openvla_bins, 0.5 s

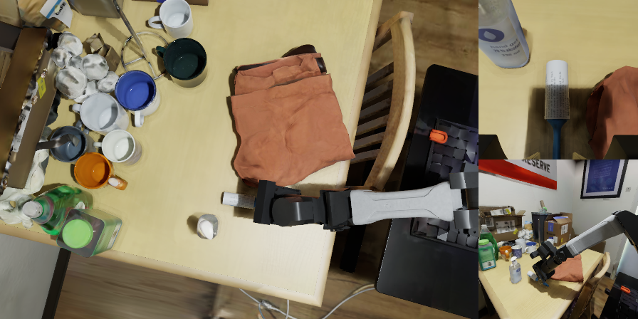R 83 113 1114, -63 -1 78, 15 -98 11, 37. Camera 1150, 0 -11 -99

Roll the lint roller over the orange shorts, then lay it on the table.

128 128 130 128 128 128 127
